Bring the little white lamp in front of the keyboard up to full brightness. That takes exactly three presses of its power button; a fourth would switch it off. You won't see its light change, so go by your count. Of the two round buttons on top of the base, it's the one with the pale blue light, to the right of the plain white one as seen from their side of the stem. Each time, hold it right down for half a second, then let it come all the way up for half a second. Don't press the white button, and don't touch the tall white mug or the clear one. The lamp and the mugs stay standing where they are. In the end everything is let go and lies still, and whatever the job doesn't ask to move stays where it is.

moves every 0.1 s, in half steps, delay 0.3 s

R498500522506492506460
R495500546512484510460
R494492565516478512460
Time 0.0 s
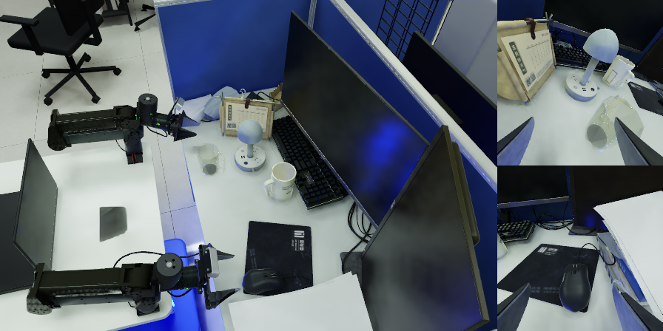C551 R492739352596522519519506402089 L453739488597522493502463407089

R496486573518478513460
R496484561516482509460
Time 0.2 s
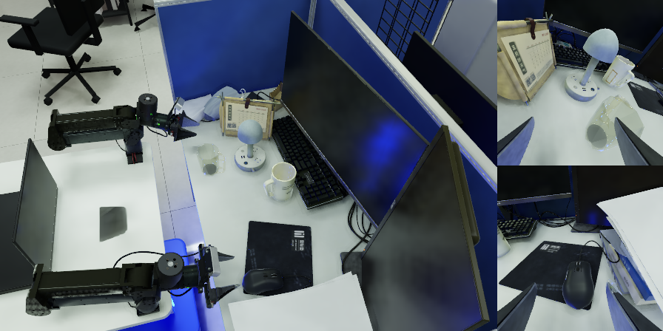C551 R491740355594525524522508403066 L453739488597522493502463407089

R498486560515484508472
R497488567515484510491
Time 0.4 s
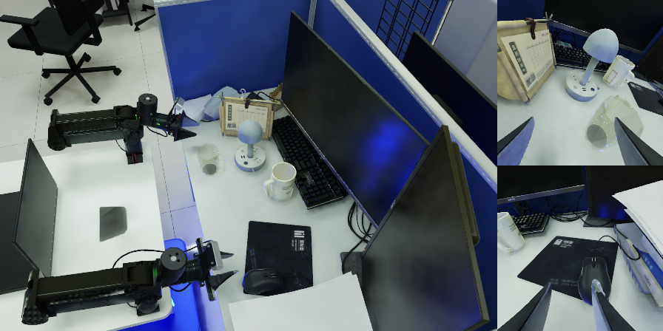C551 R490741362590530532530514405036 L453739488597522493502463407089

R498486573515482510500
R501486574515484510500
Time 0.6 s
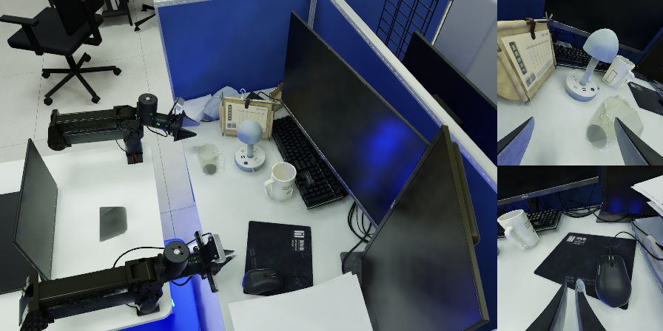C551 R489741368586533540535519408005 L453739488597522493502463407089

R502488576514484513500
R502488576514484513500
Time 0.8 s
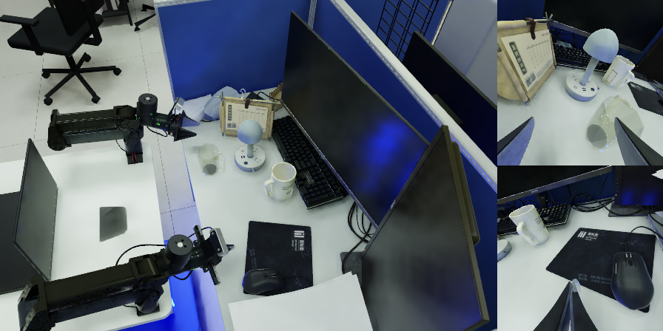C551 R489742373582535545539523411000 L453739488597522493502463407089

R503488578514484513500
R502490580512482514500
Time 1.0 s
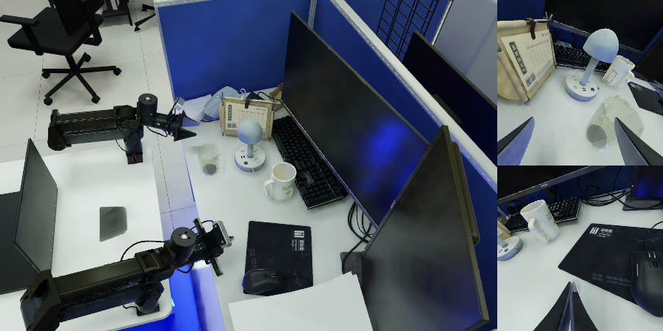C551 R488743382576539552544529415000 L453739488597522493502463407089

R499492580512482514500
R499494580512480514500
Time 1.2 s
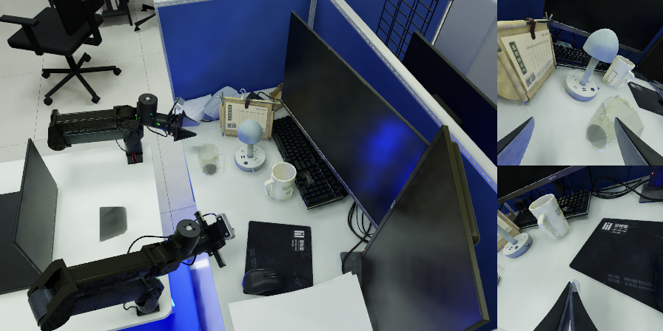C551 R488744389571542557546533418000 L453739488597522493502463407089

R500496581508480516500
R498496582508482516500
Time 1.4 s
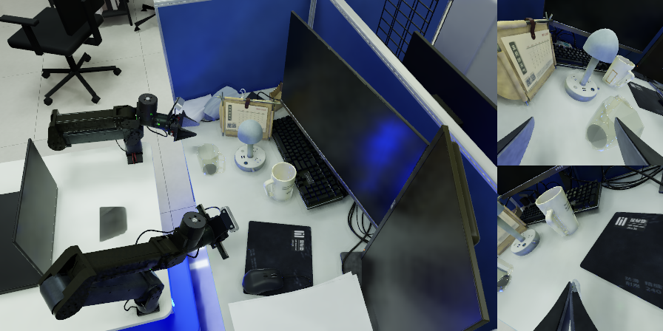C551 R488744396565545561548538421000 L453739488597522493502463407089

R498498582507482517500
R499502580507482517500
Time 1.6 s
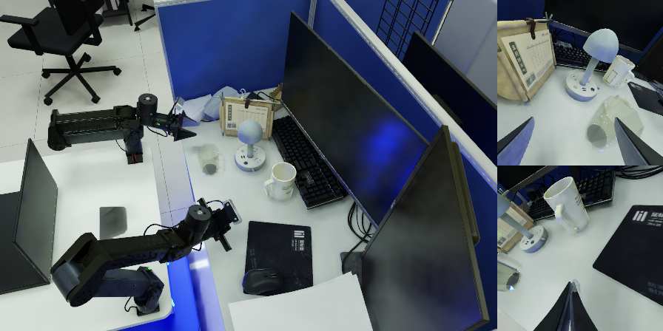C551 R488745403558548566551542425000 L453739488597522493502463407089

R501502579505482518500
R499504580503482519500
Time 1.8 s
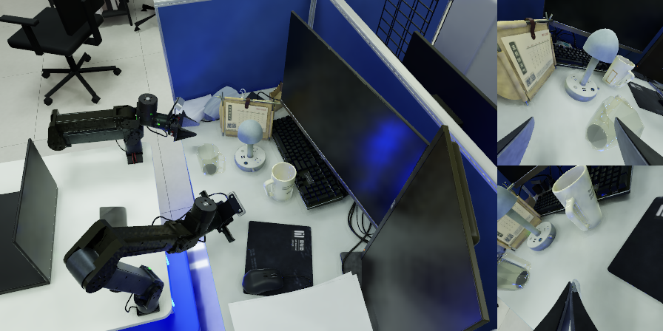C551 R488746411551550570552546428000 L453739488597522493502463407089

R499506580501482520500
R496510574499482519500
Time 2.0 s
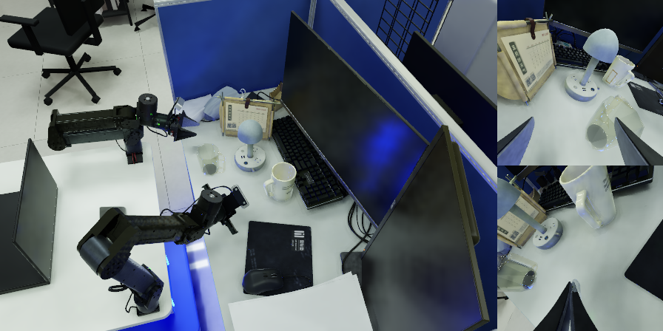C551 R488747418545553573553550431000 L453739488597522493502463407089

R498512573499482519500
R498510569498484517500
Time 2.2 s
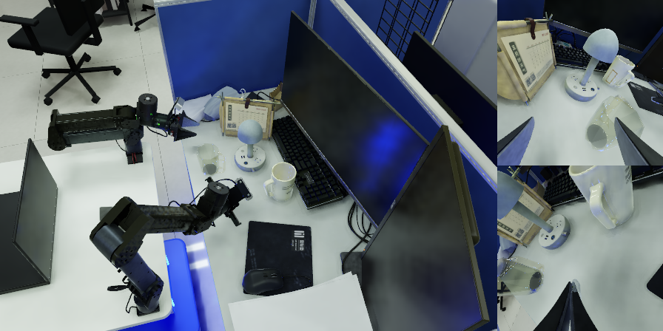C551 R488748425537555575554553435000 L453739488597522493502463407089

R497508558499486514500
R497504545499488512500
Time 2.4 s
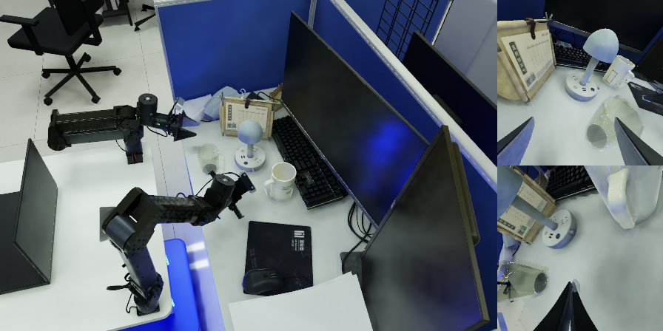C551 R489749433530557576554556437000 L453739488597522493502463407089

R496504536500490509500
R498502530499492507500
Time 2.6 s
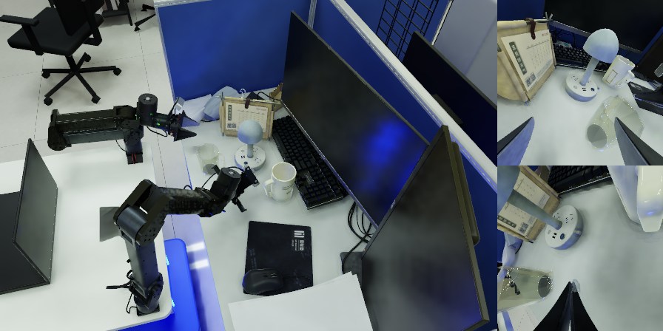C551 R489751439524559577553558439000 L453739488597522493502463407089

R496500527498494505500
R498498522500496504500
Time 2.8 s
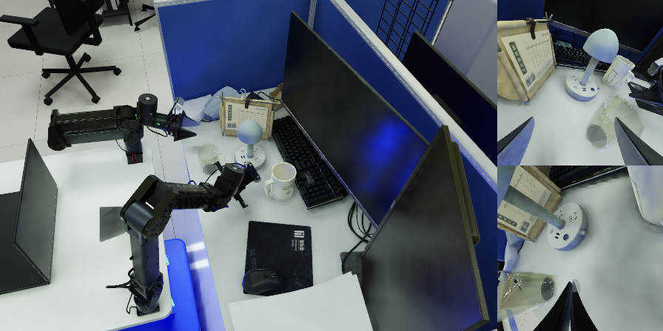C551 R489752443519560577553560440000 L453739488597522493502463407089

R497498520500496504500
R499498519500496504500
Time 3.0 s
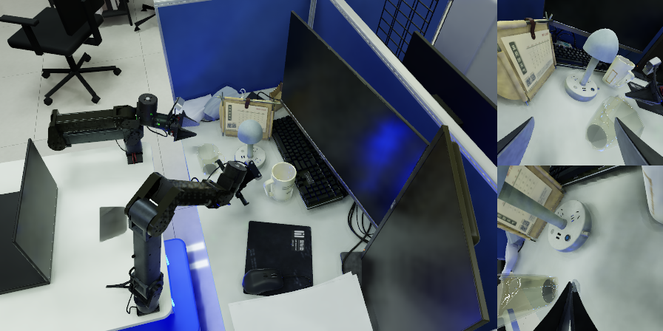C551 R489753445517561577553560440000 L453739488597522493502463407089

R497498520500494504500
R496498518500494504500
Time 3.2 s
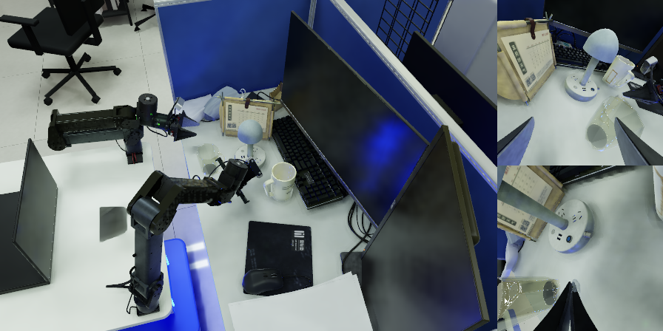C551 R489753447515562577553561440000 L453739488597522493502463407089

R496496514
R496494509
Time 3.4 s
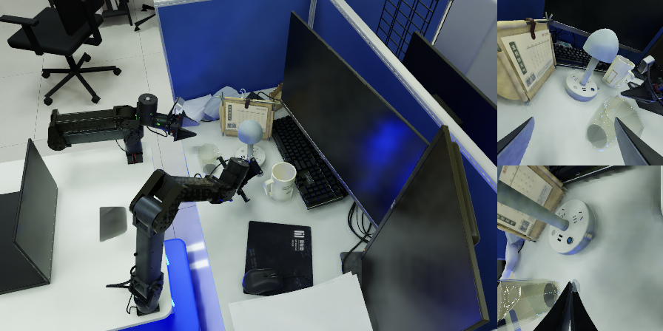C551 R490753449514563577552561441000 L453739488597522493502463407089

R496494505
R496494505
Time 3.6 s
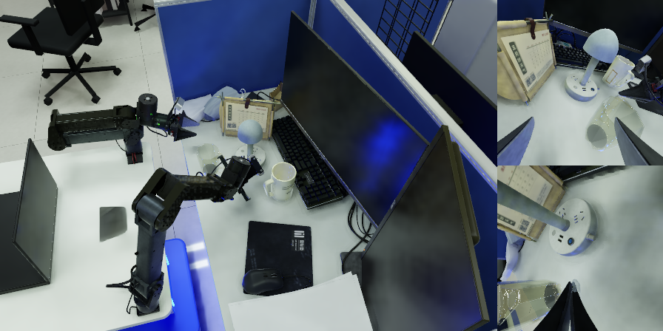C551 R490754450513563577552561441000 L453739488597522493502463407089

R496494505
R497494504
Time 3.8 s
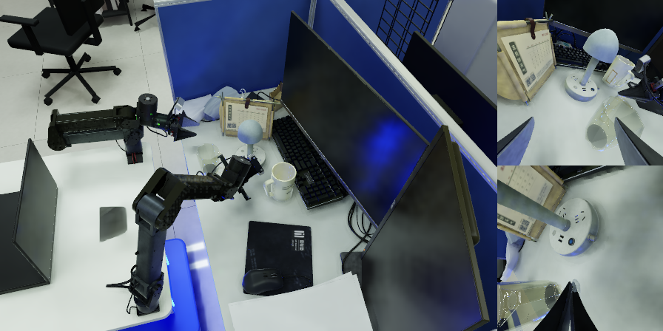C551 R490754450512563577552561441000 L453739488597522493502463407089

hold
hold
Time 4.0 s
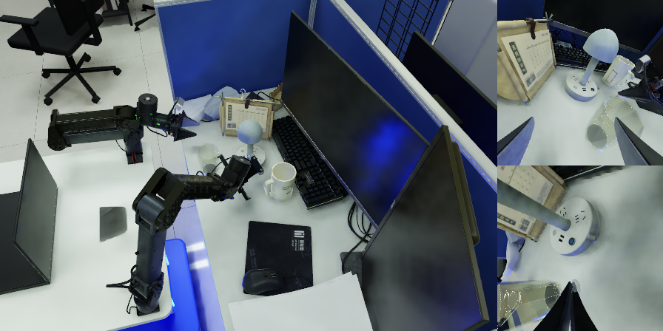C551 R489754450512563577552562441000 L453739488597522493502463407089

hold
R503500530503494501500
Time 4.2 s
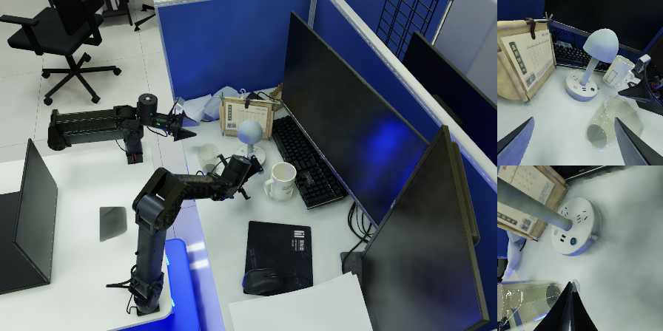C551 R489753451511563577553562442000 L453739488597522493502463407089

R507502560507490501500
R503506553505490502500
R511506551504488500500
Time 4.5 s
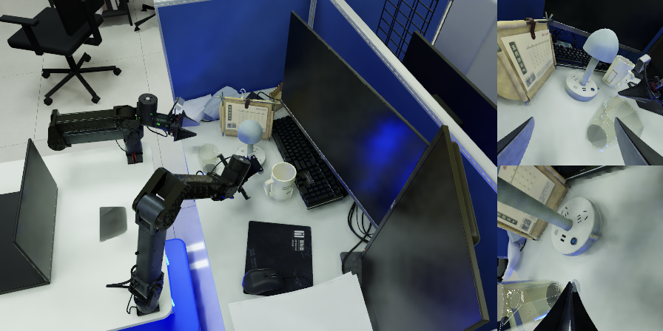C551 R489753452511563577553562442000 L453739488597522493502463407089

R521502557506486499500
R516506539504490498500
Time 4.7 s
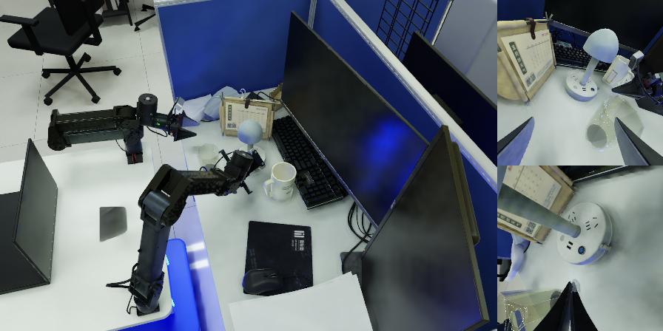C551 R490753456509561579554563445000 L453739488597522493502463407089

R517522518499490498500
R524528510497490495500
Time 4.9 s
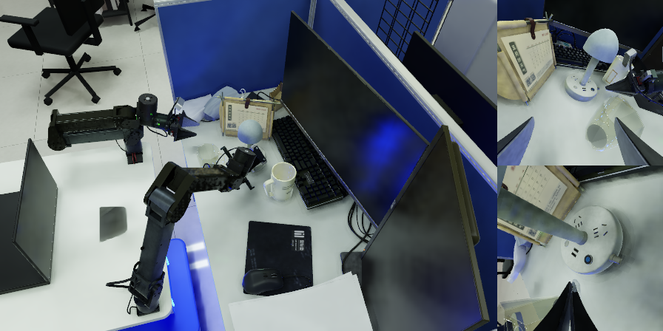C551 R491753461506560580556564447000 L453739488597522493502463407089

R524530507497490495500
R514528501498496496500
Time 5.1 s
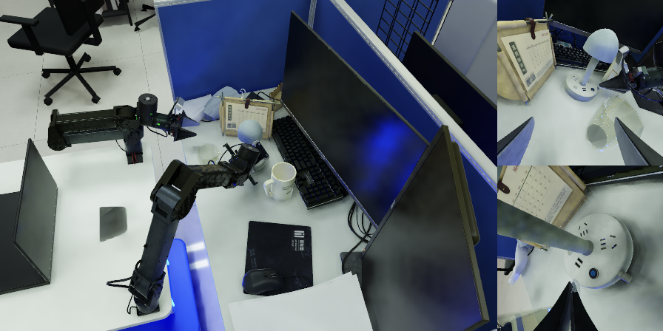C551 R493754467502558581558565451000 L453739488597522493502463407089

R504524500
R500516500
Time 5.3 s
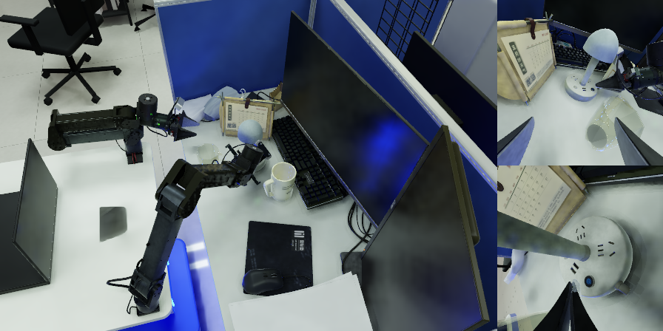C551 R495757468501559581561564453000 L453739488597522493502463407089

R499514498500498500500
R500514496498498501500
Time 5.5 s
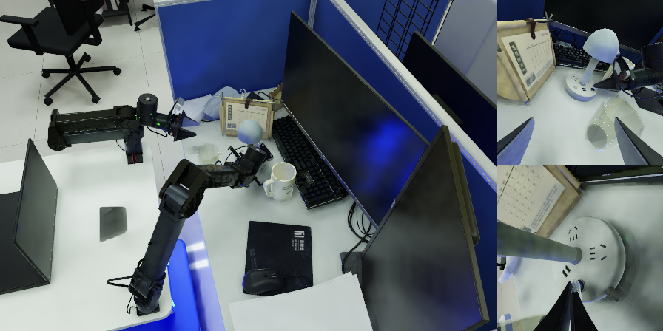C551 R496759468500560580561563453000 L453739488597522493502463407089

R499518494496500502500
R500520491493500504500
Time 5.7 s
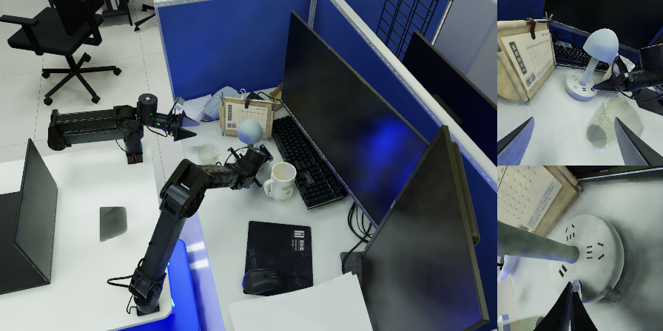C551 R496761468500560580561563453000 L453739488597522493502463407089

R499526489491500505500
R498526488493500504500
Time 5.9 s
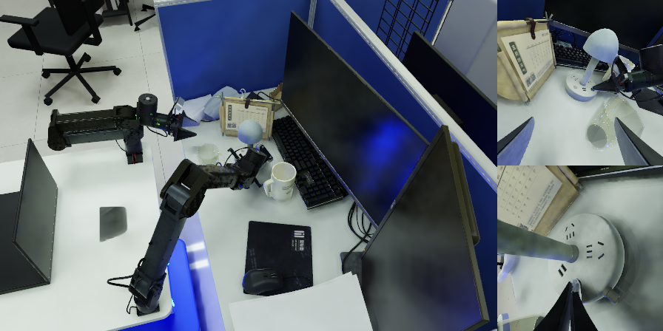C551 R496761468499560580562563453000 L453739488597522493502463407089

R498524488493502504500
R499522489493502504500
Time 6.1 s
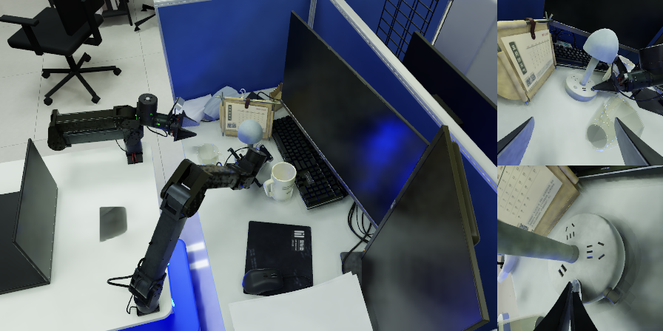C551 R496761468499560580562564454000 L453739488597522493502463407089

R499522489492502502500
R499522489492502502500
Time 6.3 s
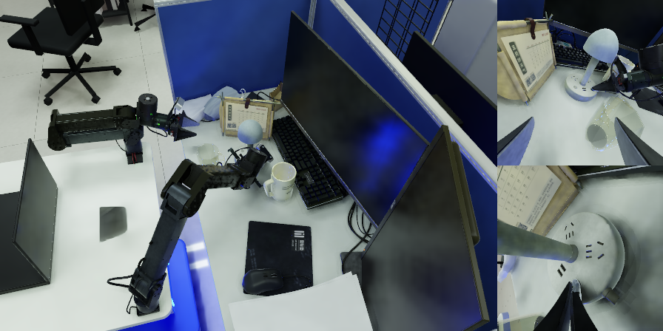C551 R496761468498560580562564454000 L453739488597522493502463407089

R499522489493502504500
R499520489495502503500
R499520489494502501500
R499518489494502501500
R497516490495502503500
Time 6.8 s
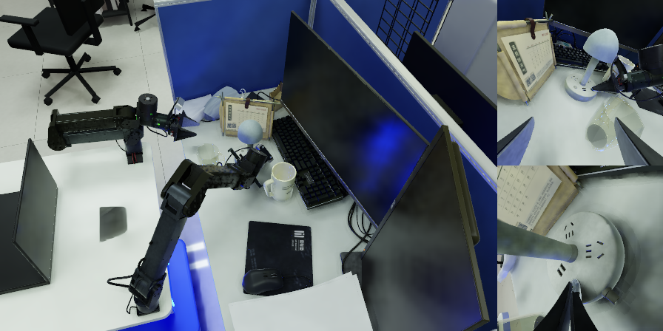C551 R496761468498560580562564454000 L453739488597522493502463407089

R499516489495502503500
R503490501501502497500
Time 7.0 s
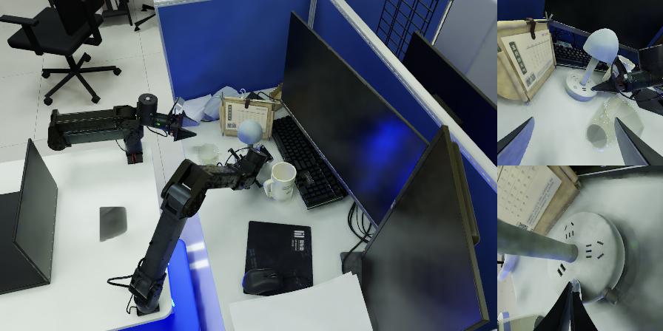C551 R496761468498560580562564454000 L453739488597522493502463407089

R507464512509502491500
R508466511509502491500
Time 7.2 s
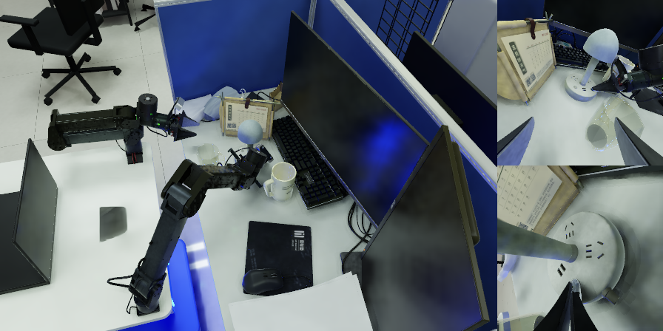C551 R496761468498559580562564454000 L453739488597522493502463407089

R507470510510502493500
R507472510508502494500
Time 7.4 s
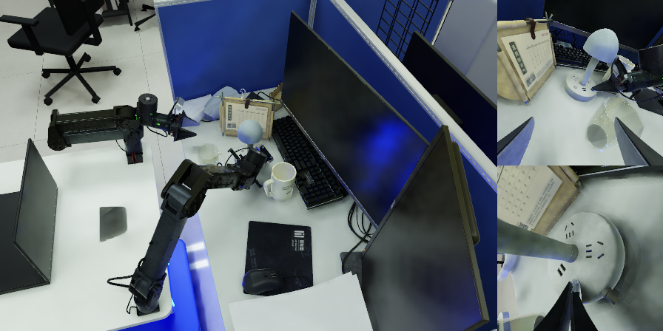C551 R496761468498559580562564454000 L453739488597522493502463407089

R507474510508500494500
R506474511506500494500
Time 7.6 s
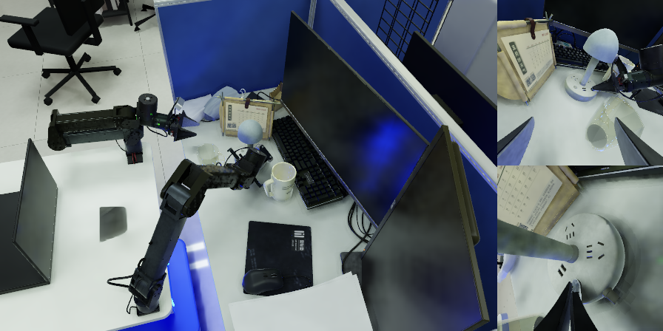C551 R496761468499559580562563454000 L453739488597522493502463407089

R506474511506500494500
R505490504504500498500
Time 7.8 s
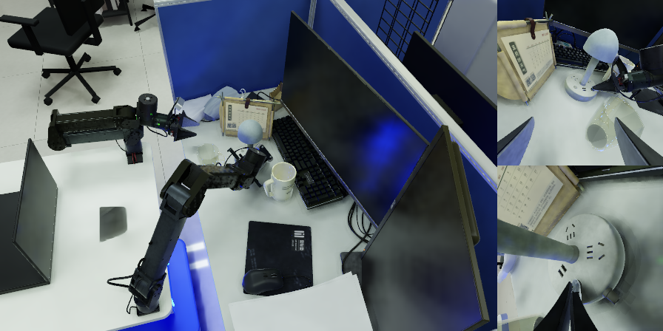C551 R496761468500559581562563454000 L453739488597522493502463407089

R499508498499498503500
R496522493496498505500
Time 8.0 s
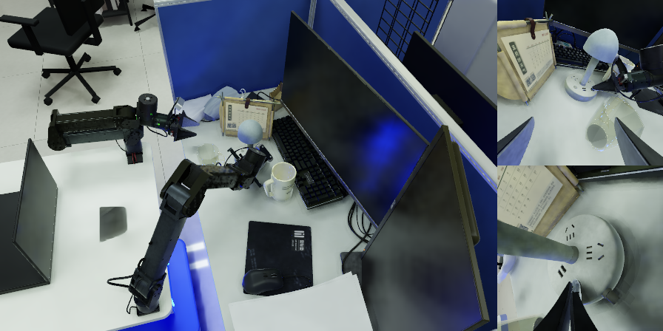C551 R496761468501559580562563453000 L453739488597522493502463407089

R493534488491498509500
R494530489493498508500
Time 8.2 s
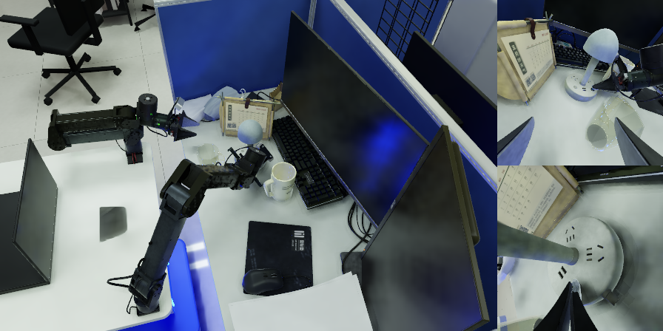C551 R496761468501559580563562453000 L453739488597522493502463407089

R494526489492500506500
R494524489493500504500
